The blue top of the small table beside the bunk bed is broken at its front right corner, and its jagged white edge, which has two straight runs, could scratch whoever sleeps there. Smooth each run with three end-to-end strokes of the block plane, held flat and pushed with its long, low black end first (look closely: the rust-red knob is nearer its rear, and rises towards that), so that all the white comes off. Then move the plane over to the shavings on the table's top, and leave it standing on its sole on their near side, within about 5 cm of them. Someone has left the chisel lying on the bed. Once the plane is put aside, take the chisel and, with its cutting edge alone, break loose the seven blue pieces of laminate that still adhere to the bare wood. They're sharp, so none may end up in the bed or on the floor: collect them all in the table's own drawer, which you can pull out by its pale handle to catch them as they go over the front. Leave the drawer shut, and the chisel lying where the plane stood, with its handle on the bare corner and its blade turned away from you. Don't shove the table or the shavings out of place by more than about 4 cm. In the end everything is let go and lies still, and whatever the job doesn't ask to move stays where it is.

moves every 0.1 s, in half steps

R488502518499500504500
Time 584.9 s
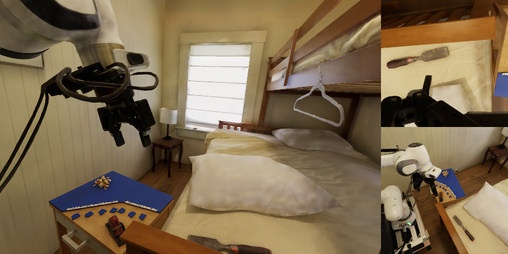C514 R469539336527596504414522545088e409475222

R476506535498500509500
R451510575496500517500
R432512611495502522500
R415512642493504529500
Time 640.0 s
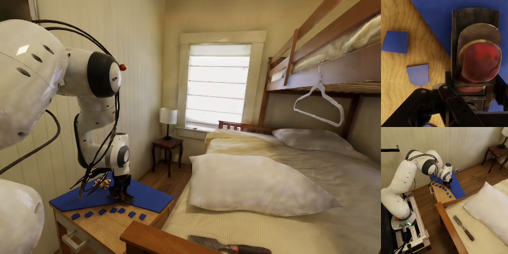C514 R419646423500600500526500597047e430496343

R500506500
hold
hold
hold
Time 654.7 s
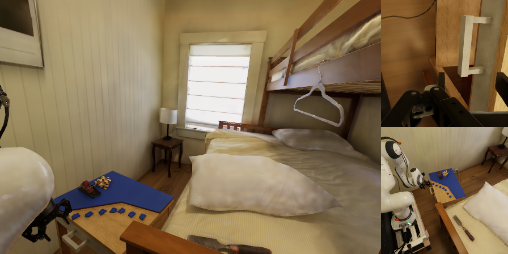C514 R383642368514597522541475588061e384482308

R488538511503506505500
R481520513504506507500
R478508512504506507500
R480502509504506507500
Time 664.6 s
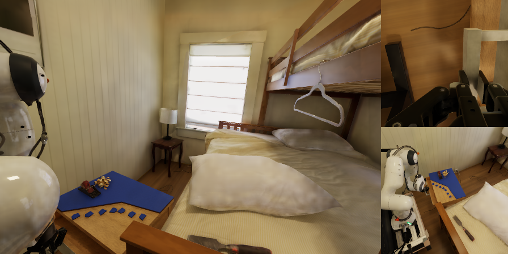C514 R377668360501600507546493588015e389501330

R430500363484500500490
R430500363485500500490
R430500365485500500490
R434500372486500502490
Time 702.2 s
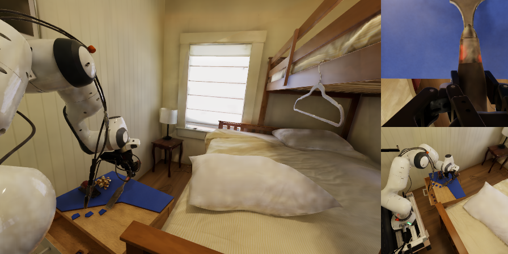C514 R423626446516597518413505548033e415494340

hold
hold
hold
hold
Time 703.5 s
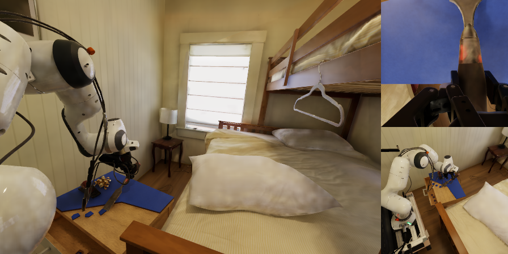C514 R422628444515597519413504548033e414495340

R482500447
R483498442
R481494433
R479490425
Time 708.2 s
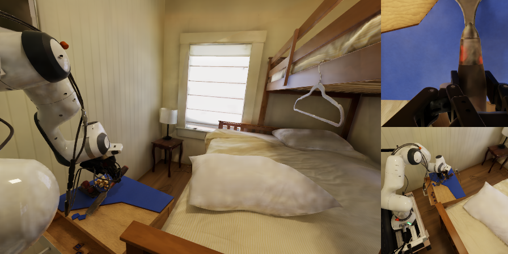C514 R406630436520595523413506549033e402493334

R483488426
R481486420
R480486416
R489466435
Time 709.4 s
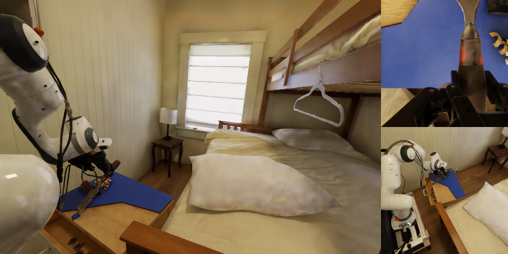C514 R397623436522593531413505549033e396490328

R507534511503500495490
R504520509
R503508510
R501498510
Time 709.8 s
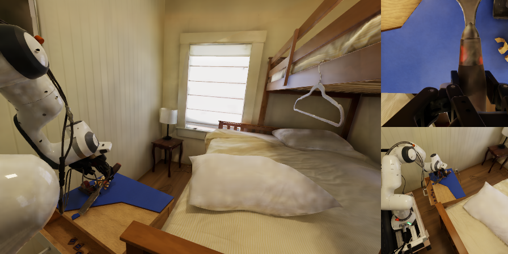C514 R397627436524592530413507549033e394494330

R501494510
R502492508
R502494508
R502494506
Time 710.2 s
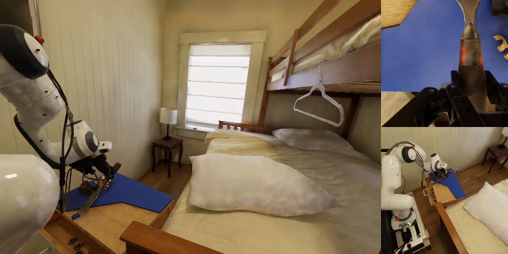C514 R397626437524592531413506549033e394494330

R501496504
hold
hold
R498502494
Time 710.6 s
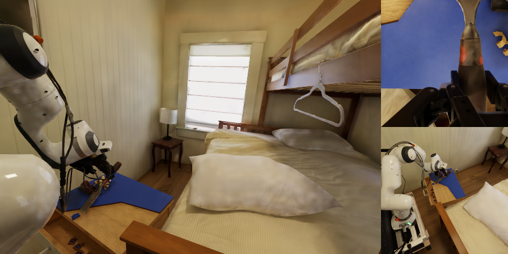C514 R397626438524592532413506549033e394494330

R498502494
R501502496
R503500495
R503500497
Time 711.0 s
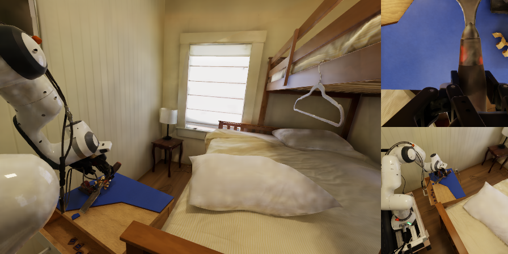C514 R397626438524592532413506549033e393494329

R503498497
R501500496
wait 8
R500502500
R500506500
R496506493
R492506484
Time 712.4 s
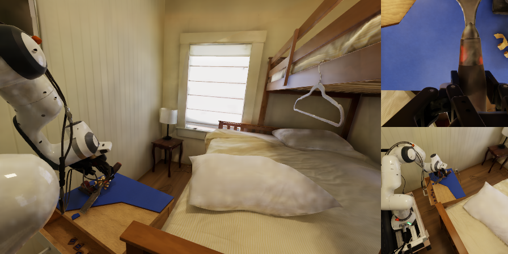C514 R397627437524592532413506549033e393494329

R488506476
R486504471
R487502466
R489500464
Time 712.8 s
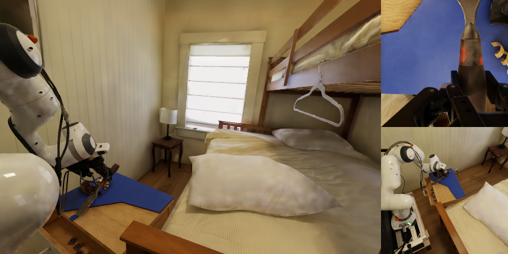C514 R395628434524592532412506548033e392494328

R488500462
R489498464
R489496466
R489496466
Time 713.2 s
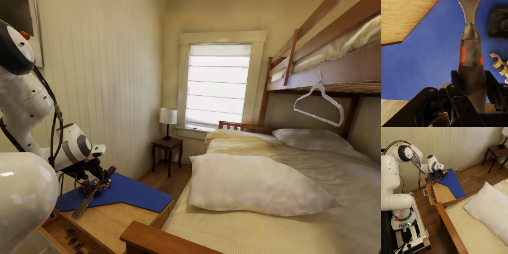C514 R393628430524592532412506548033e390493325

R491496465
R491496465
R495482474
R498466486
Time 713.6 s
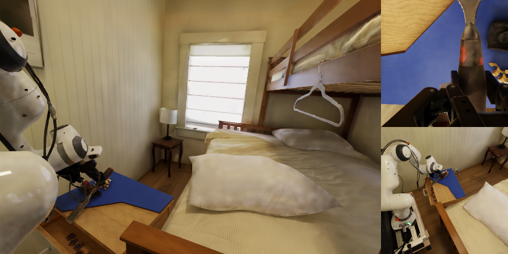C514 R391628425524592532412506548033e388491323

R500452494
R503444497
R505456495
R506472492
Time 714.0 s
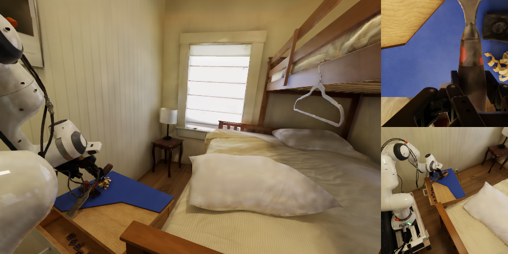C514 R391622426523591534413504548033e389488321

R506486490
R506494492
R506496492
R505494495
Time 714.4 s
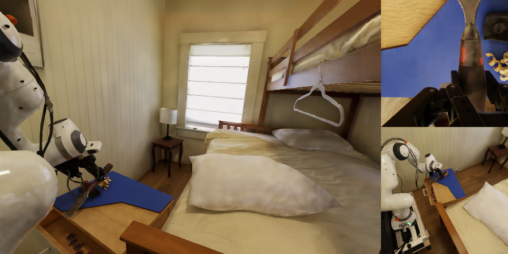C514 R391622425523592533413504549033e390487320

R503492497
R502492499
R501494502
hold
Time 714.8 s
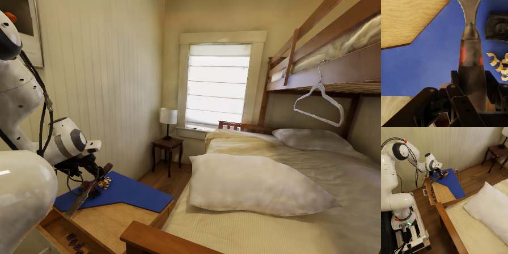C514 R391621425524592532413506549033e390486320

hold
hold
hold
hold
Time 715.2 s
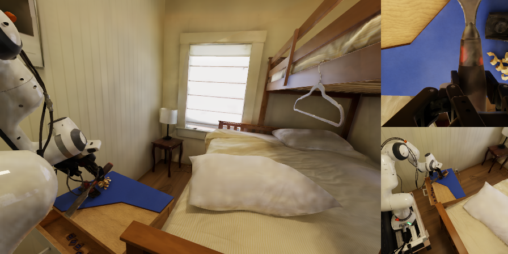C514 R391621425524592532413506549033e390486320

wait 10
R505500497493482498490
R509496494487466497490
R515492486479444497490
R520482482473430499490
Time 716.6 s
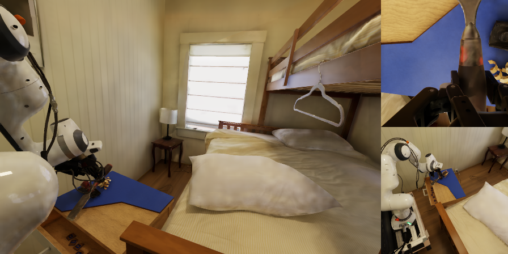C514 R393623424522593530407511534033e394485322

R524472479471420499490
R526466473470414497490
R528468464470412497490
R524472457472410495490
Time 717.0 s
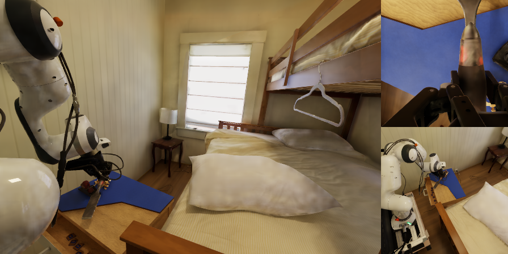C514 R397621423514596523401516493033e407480326

R525478452474410494490
R525484452476410494490
R528488449478408493490
R530492449480408493490
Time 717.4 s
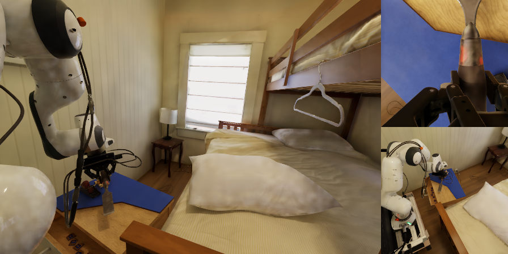C514 R402620418509598516415516450033e417477327

R532494448484408494490
R534496448486408493490
R536498447488408493490
R536498447490408494490
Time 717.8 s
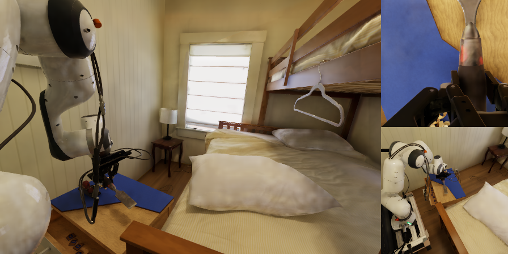C514 R408622413508599512445514417033e425476328

R538502447490406494490
R538504447493406496490
R540508446493406496490
R541512444495408497490
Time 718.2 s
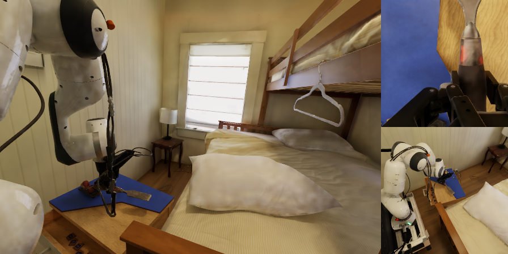C514 R414624407507599509482510402033e431475327

R543518443495408497490
R543522441495408497490
R544526439497408497490
R545530441497408497490
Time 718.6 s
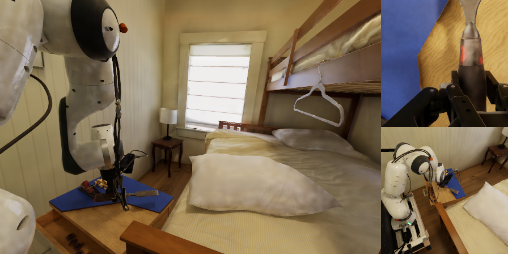C514 R423629400508599508527506404033e437475327

R544534439498408499490
R545540441498408499490
R547546442498408499490
R547552442498408499490
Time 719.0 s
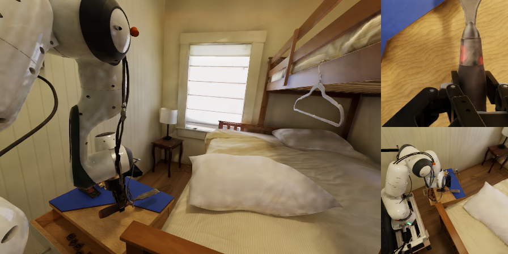C514 R433635391508599509571500429033e443476328

R533558452498424501490
R520564464499442502490e516542537
R503560479499464504490e504544540
R490554494502478506490
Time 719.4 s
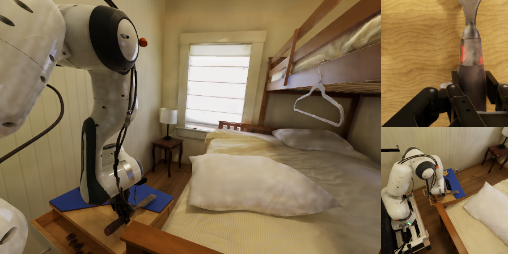C514 R439643384508599508587497451033e445481332

R484548508502488506490
R479544514503494505490
R479532514503496505490
R480520511503498505490
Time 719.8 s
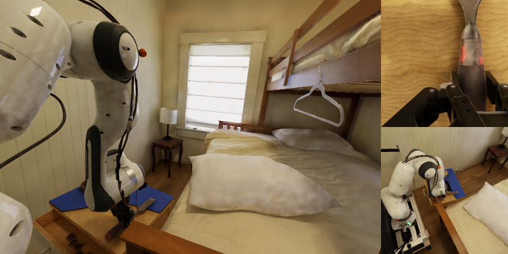C514 R439648384507599508589497454033e444485336

R482512509503500505490
R484504508503500505490
R485504506503500505490
R485504504503500505490
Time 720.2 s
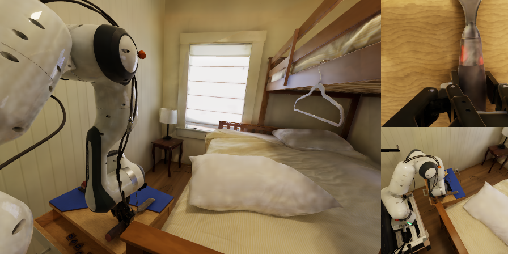C514 R439649385507599509589498455033e443486337

R486504504
R490502503
R494502502
hold
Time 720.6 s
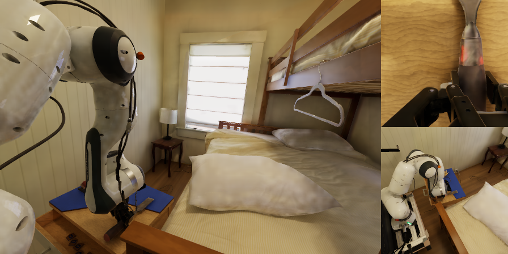C514 R437650385505599510589500455033e442487338

hold
hold
hold
R500500500500500500521
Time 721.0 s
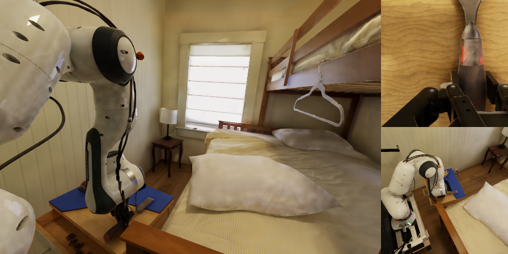C514 R437650385505599510589500455033e442487338

R500500500500500500521
R500500500500500500521
R501500498500500500515
R501500496498500501506
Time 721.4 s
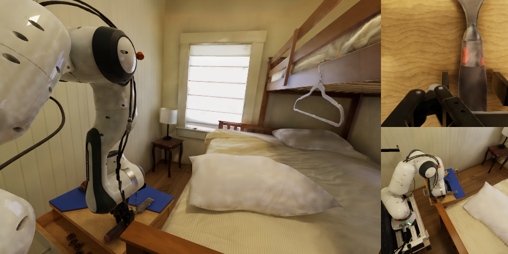C514 R437650386505599510589500455054e442487338

R501500496
R501500496
R501500496
R501500496
R503500495
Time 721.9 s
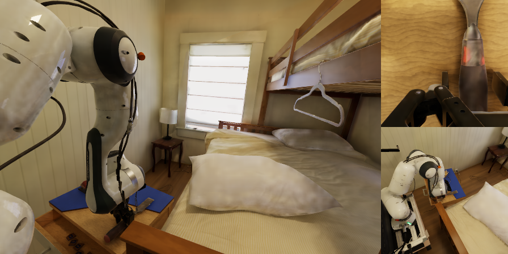C514 R437650386504599510589501454054e443487338

R503500495
R501500498
R501476498
R499452498
